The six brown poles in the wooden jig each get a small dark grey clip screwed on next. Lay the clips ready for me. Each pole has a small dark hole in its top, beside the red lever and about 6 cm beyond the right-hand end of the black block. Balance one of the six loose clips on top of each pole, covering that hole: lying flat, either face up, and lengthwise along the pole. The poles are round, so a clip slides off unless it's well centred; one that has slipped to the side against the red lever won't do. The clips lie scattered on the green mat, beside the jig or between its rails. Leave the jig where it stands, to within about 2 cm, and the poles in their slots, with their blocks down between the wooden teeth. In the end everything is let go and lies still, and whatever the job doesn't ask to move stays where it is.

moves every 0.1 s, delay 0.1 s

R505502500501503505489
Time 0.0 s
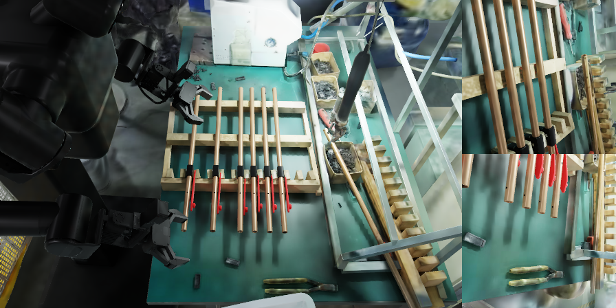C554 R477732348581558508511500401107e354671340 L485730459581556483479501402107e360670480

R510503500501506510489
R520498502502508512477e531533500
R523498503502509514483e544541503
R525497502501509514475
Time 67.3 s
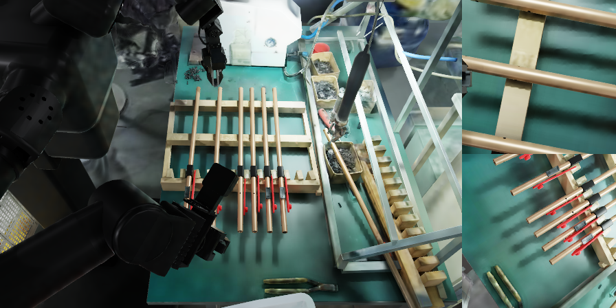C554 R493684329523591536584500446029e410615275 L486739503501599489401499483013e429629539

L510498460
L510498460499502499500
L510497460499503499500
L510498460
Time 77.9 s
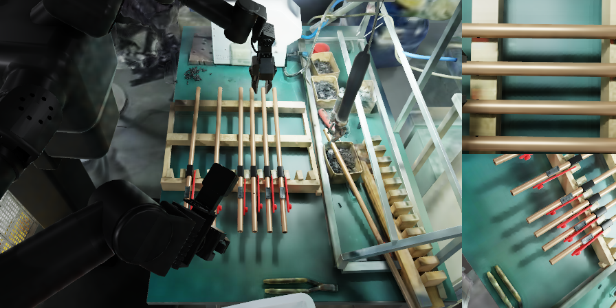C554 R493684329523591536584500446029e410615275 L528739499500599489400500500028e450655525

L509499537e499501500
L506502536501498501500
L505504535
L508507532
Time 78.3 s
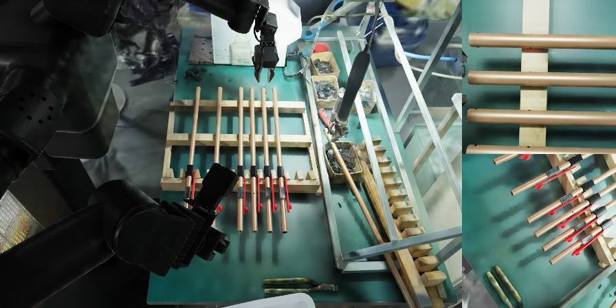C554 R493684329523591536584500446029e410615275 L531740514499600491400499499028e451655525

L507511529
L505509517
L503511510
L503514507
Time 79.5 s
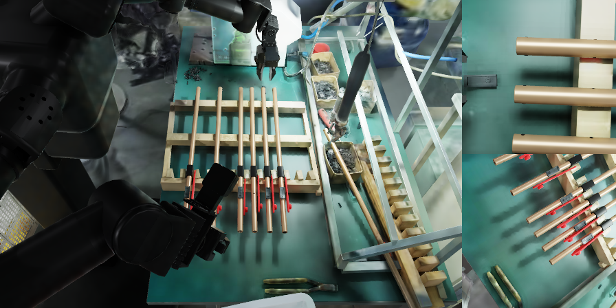C554 R493684329523591536584500446029e410615275 L533751525500600491400500497028e457659519

L500505500
hold
hold
hold
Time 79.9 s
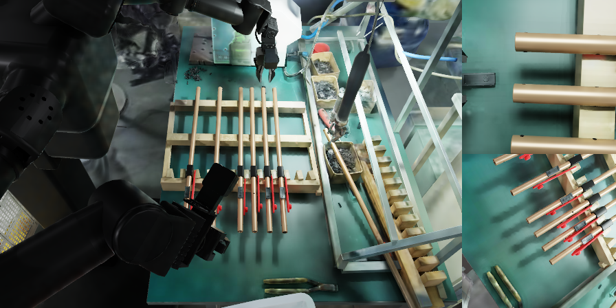C554 R493684329523591536584500446029e410615275 L533752525500600491400500497028e458660517

L501509498501499500500
L501516496501498500500
L499514495
L499511497500499501496
L499511499
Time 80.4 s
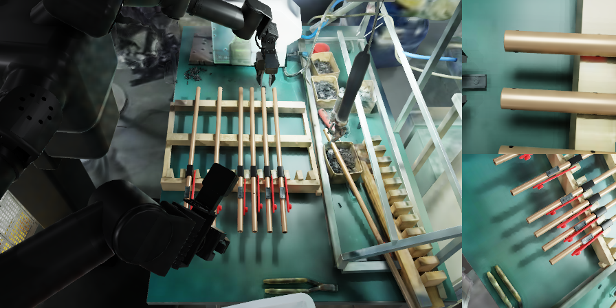C554 R493684329523591536584500446029e410615275 L533757524500600492400500495028e459662515

L500510498
L501508499
L500508499
L500507498
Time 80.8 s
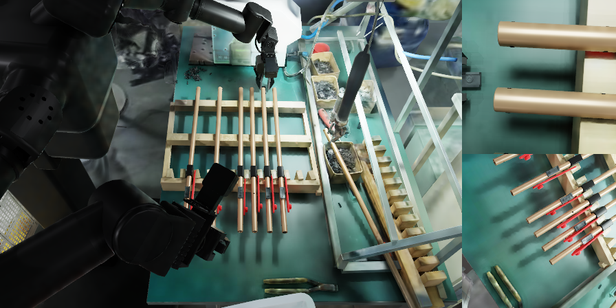C554 R493684329523591536584500446029e410615275 L533761523500600492400499495026e461663512

L500506499
L501506499
L501504499500499500483
L501501499500499500483
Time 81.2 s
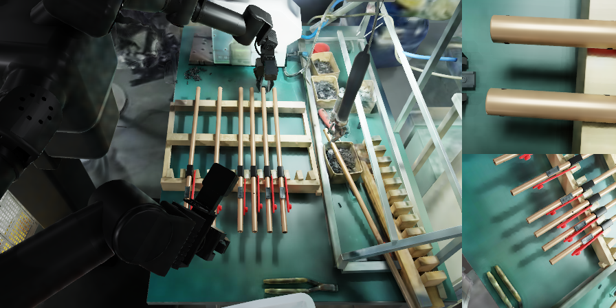C554 R493684329523591536584500446029e410615275 L533763523500600492400499495020e463664510

L500500500500500499488
hold
L499501502
L499500502
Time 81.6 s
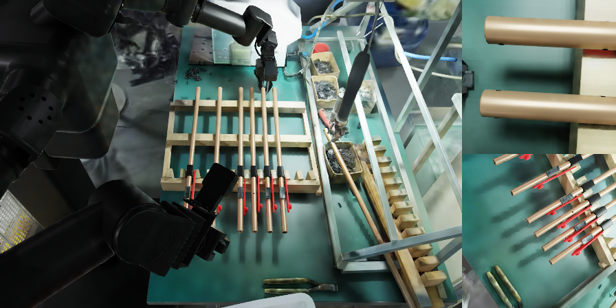C554 R493684329523591536584500446029e410615275 L533763523500600492400500495012e462664510

L500500500500500500505
hold
hold
hold
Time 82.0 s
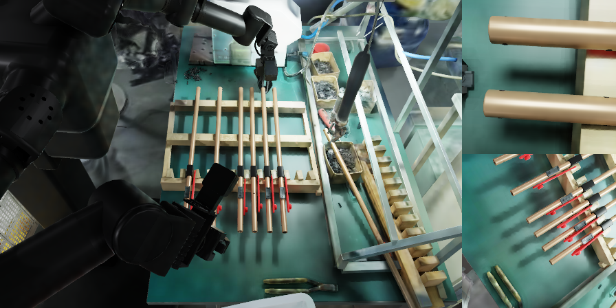C554 R493684329523591536584500446029e410615275 L533763523501600492400500495013e461663511

hold
L500489500
L500478500
L500463499
L499454496
L498457488
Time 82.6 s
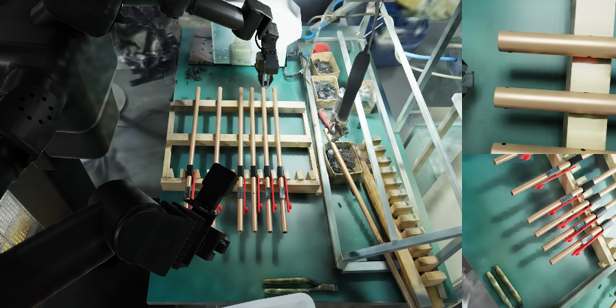C554 R493684329523591536584500446029e410615275 L533750522500600491400500495013e456660518

L497466482
L496478473500502500500
L496484469
L495492464
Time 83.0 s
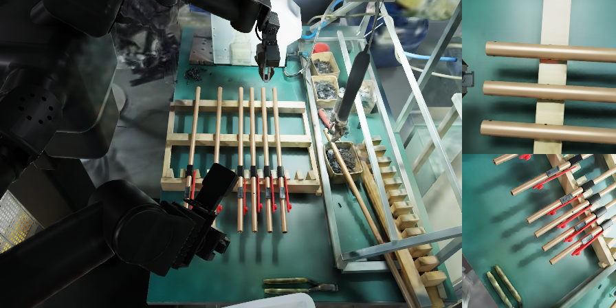C554 R493684329523591536584500446029e410615275 L532740512500600492400500495013e452656524

L495496464
L495499463
L494501461
L494501461499502501500
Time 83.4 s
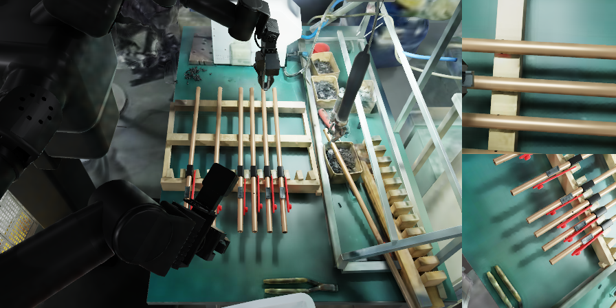C554 R493684329523591536584500446029e410615275 L531739498501600492400501495013e452657523

L494501461
L495501462e503514489
L495500461e504515488
L494501460
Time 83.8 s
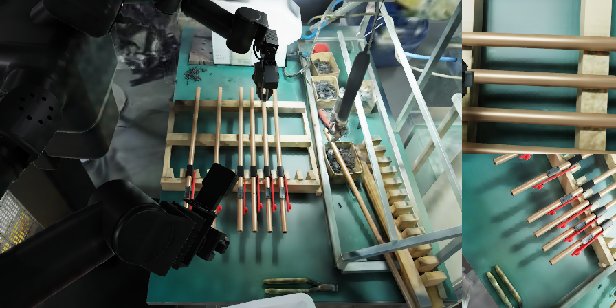C554 R493684329523591536584500446029e410615275 L529739484500600492400500496013e454662519

L495500460
L495500460
L496499460
L496499461500502500500
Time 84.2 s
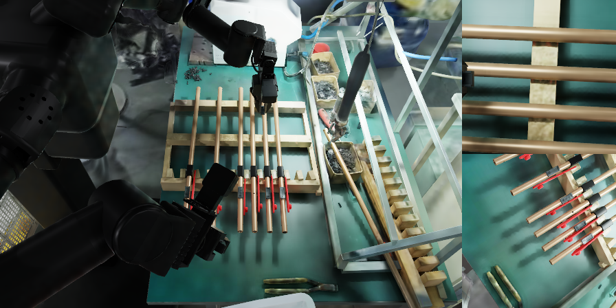C554 R493684329523591536584500446029e410615275 L527739469500600492400500496013e456666513

L496499461
L496498461
L496498460
L496499460
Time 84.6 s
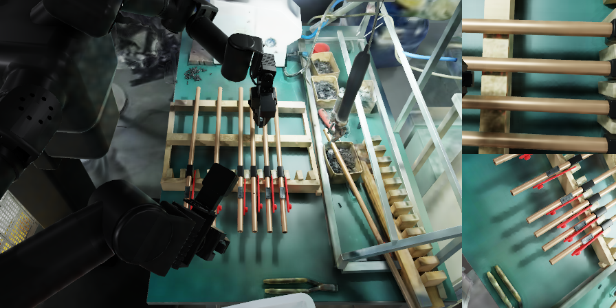C554 R493684329523591536584500446029e410615275 L525739454500600492400499497013e461670506

L496499460
L496498461499502500500
L496498462
L496499463
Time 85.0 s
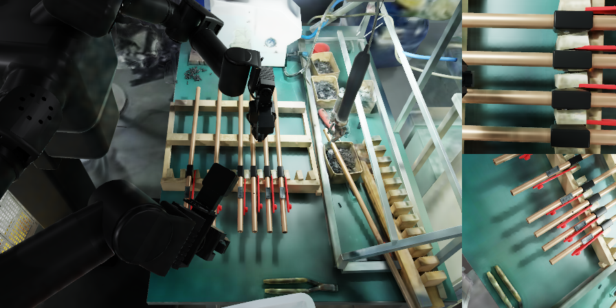C554 R493684329523591536584500446029e410615275 L523739439500600491400499498013e465673497

L496499462
L496499462
L496499462
L496499462
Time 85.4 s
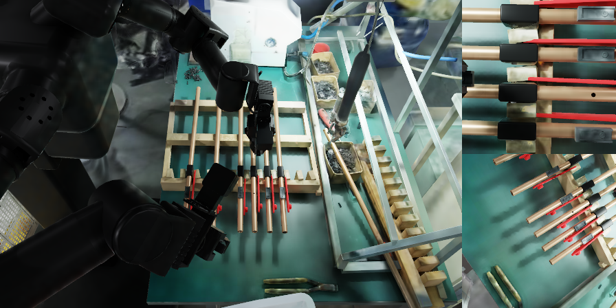C554 R493684329523591536584500446029e410615275 L522739425500600491400499499013e469675486

L496498462
L496498462
L496499462500501499500
L496500463
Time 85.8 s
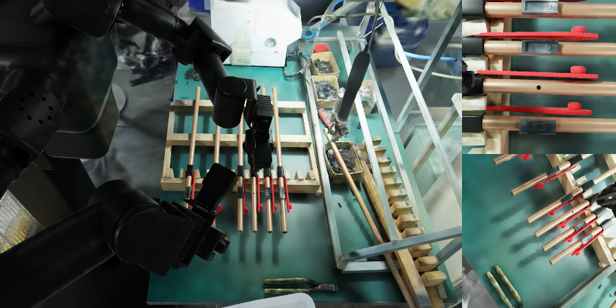C554 R493684329523591536584500446029e410615275 L520739410500600491400500499013e471675475

L497501467500502500500
L498500477
L499502482
L499505485
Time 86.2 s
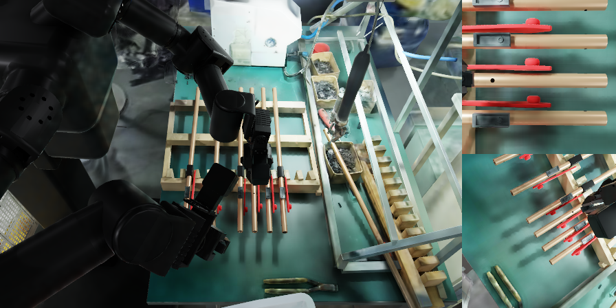C554 R493684329523591536584500446029e410615275 L519740400500600491400500500013e472676465

L498506486
L498506488
L498505490
L498502494
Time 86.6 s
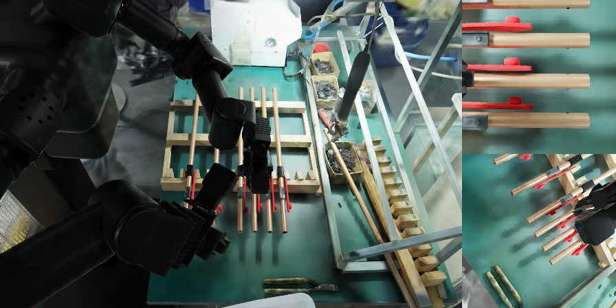C554 R493684329523591536584500446029e410615275 L519742395500600491400500500013e472676461

L499504497
L499506499
L499508499
L499508499
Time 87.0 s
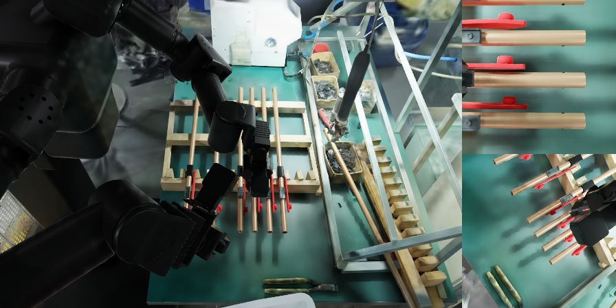C554 R493684329523591536584500446029e410615275 L519744395500600491400500501013e471677460

L499505499
hold
hold
hold
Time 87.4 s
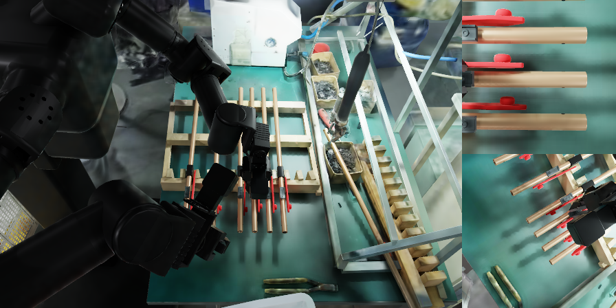C554 R493684329523591536584500446029e410615275 L518745395500600491400500501013e471677459

hold
L500501499500501500500
L499502500
hold
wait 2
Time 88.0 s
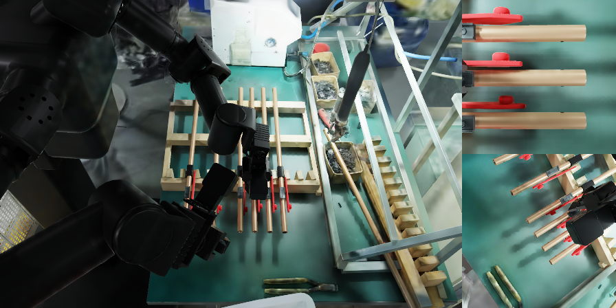C554 R493684329523591536584500446029e410615275 L518746395499600491400500501013e470677459

hold
hold
hold
hold
hold
L501500500
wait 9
L500500499500500500514
L500500499500500500512
L500500500500500500509
hold
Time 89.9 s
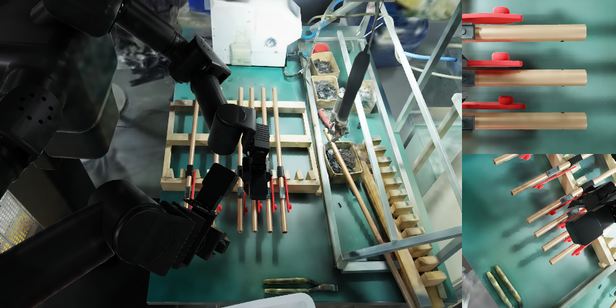C554 R493684329523591536584500446029e410615275 L518746394499600491400500501023e470677459

hold
hold
L500495500500500500506
L500490500500500500506
L501479503
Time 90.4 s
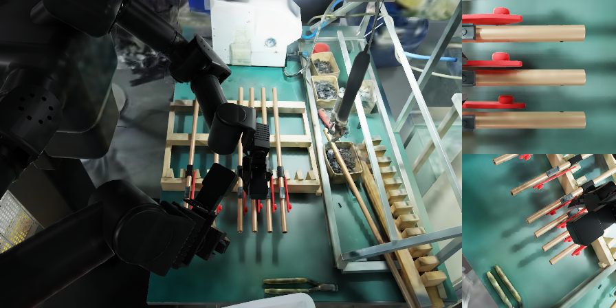C554 R493684329523591536584500446029e410615275 L518744394499600491400499501028e471676460

L501471506
L503470514
L502473521
L502476526
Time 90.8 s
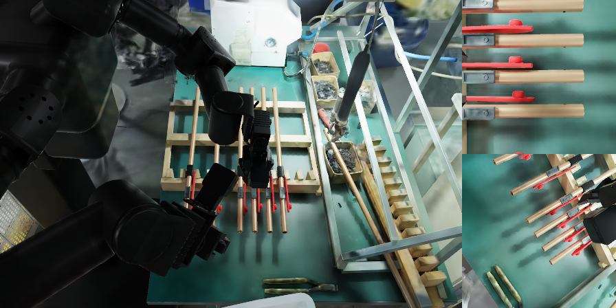C554 R493684329523591536584500446029e410615275 L518733399499600491400499501028e475673466

L502477526
L502482522
L502486518
L500493509
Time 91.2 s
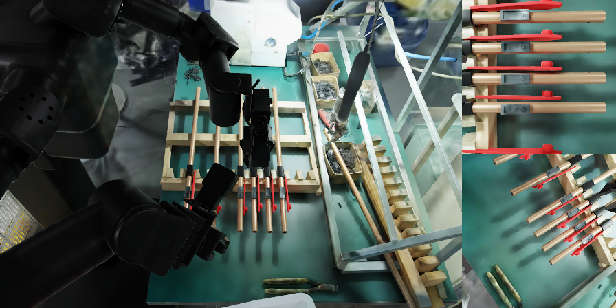C554 R493684329523591536584500446029e410615275 L518725407499600491400499502028e477669474

L500498504e503494505
Le503496502
hold
hold
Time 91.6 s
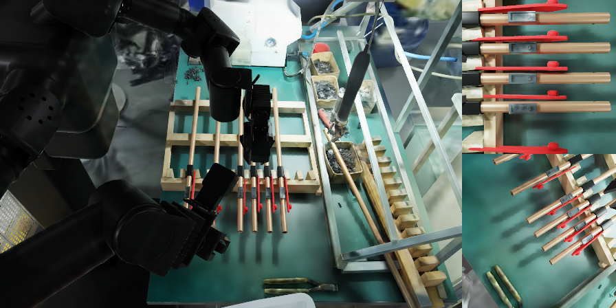C554 R493684329523591536584500446029e410615275 L519725408499600491400500502028e478668476

hold
hold
hold
hold
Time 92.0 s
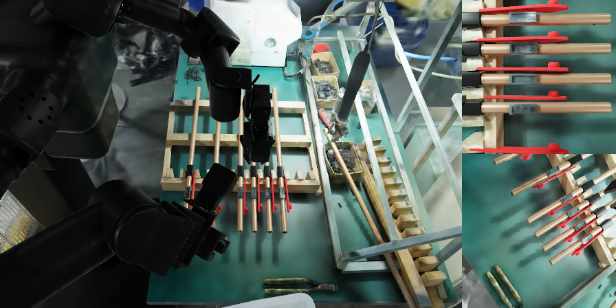C554 R493684329523591536584500446029e410615275 L519725408500600491400500502028e478667476

hold
hold
hold
hold
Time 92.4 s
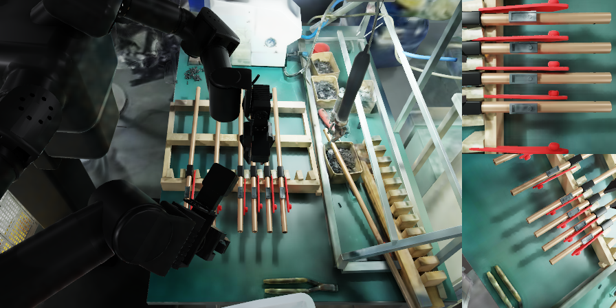C554 R493684329523591536584500446029e410615275 L518725408499600491400500501028e478667476

hold
hold
hold
hold
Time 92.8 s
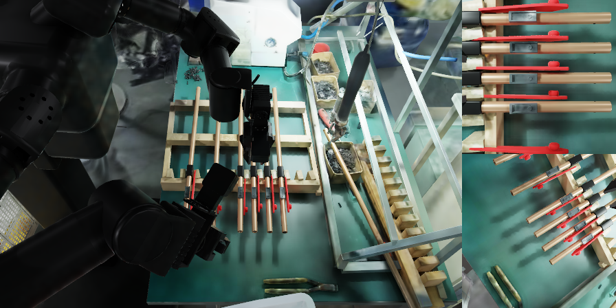C554 R493684329523591536584500446029e410615275 L518725408499600491400500501028e478667476

hold
hold
hold
hold
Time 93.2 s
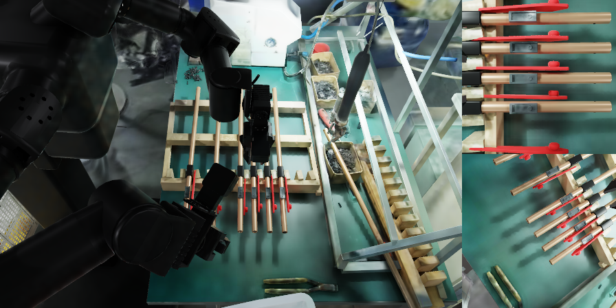C554 R493684329523591536584500446029e410615275 L518725408499600491400500501028e478667476

done
